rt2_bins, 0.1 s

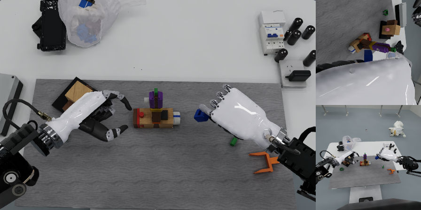R 401 -104 280, 17 63 -75, 35 67 65, 17, tips -55 116 184, -63 160 203, -63 120 151, -83 124 141, -103 129 132. L 378 78 307, -11 -96 -27, 98 -15 14, 33, tips 36 111 188, 38 181 198, 43 127 147, 64 131 139, 85 135 132. Camera 150 3 977, 36 1 -93, 2 -100 0

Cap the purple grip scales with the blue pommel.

0 123 130 136 133 124 130 255 128 128 128 128 128 128 128 128 128 128 128 128 128 128 128 127 122 132 121 132 125 144 128 128 128 128 128 128 128 128 128 128 128 128 128 128 128
